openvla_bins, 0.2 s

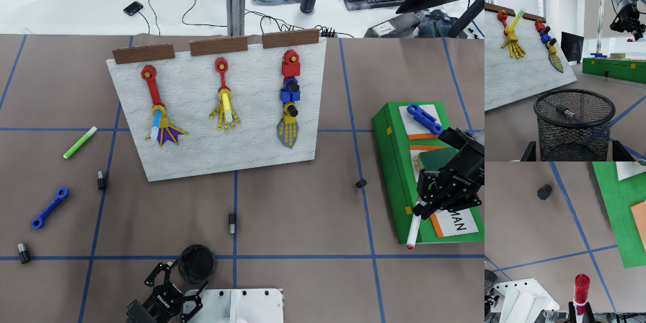R 398 110 589, -39 75 53, 90 44 3, 14. L -123 279 691, 63 -61 49, 76 61 -22, 88. Camera 797, 2 -35 -94

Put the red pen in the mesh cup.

87 135 120 149 108 101 1 110 134 118 132 121 126 255
